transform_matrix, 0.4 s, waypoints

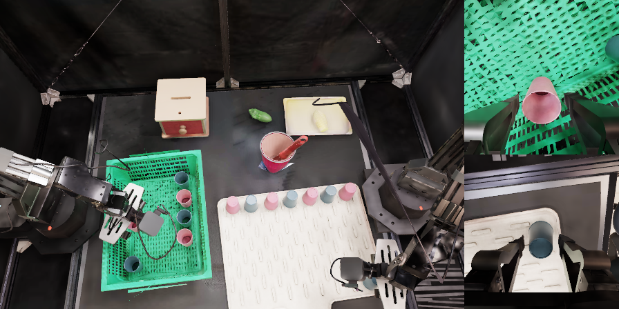R -215 -343 50, 0 -1 -100, -99 11 0, 44. L -36 270 49, 0 -1 -100, -90 43 0, 48. Camera -305 1 968, 45 0 -90, -5 -100 -2
right matrix: -0.109 -0.994 -0.002 -0.215 -0.994 0.109 -0.008 -0.343 0.009 0.001 -1.000 0.050; gripper: 0.044
left matrix: -0.434 -0.901 0.002 -0.036 -0.901 0.434 -0.006 0.270 0.004 -0.005 -1.000 0.049; gripper: 0.048

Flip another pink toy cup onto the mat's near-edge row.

right matrix: -0.139 -0.983 -0.118 -0.211 -0.989 0.132 0.065 -0.338 -0.048 0.125 -0.991 0.081; gripper: 0.046
left matrix: -0.432 -0.902 -0.004 -0.036 -0.901 0.432 -0.034 0.271 0.032 -0.011 -0.999 0.055; gripper: 0.031
